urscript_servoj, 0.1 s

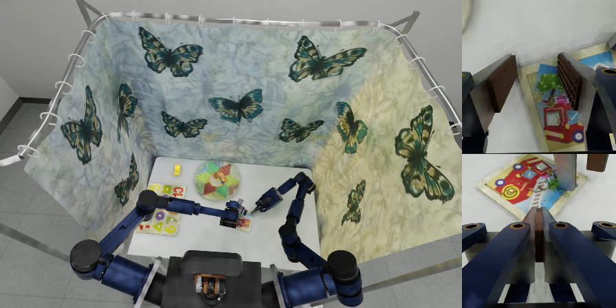R joints 152 -117 -55 -28 112 -142, 408 -164 22, -38 67 -64, 87 49 0, 0. L joints 5 104 -61 -64 66 -72, 418 -80 26, 33 -11 -94, -42 -91 -5, 39. Camera -146 -44 1390, 57 2 -82, 6 -100 2
servoj([2.6458, -2.0435, -0.9540, -0.4907, 1.9493, -2.4763]) # right
rq_move(255) # right
servoj([0.0900, 1.8123, -1.0694, -1.1161, 1.1549, -1.2640]) # left
rq_move(123) # left

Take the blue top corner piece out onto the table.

servoj([0.0854, 1.8272, -1.0614, -1.1149, 1.1771, -1.3209]) # left
rq_move(126) # left
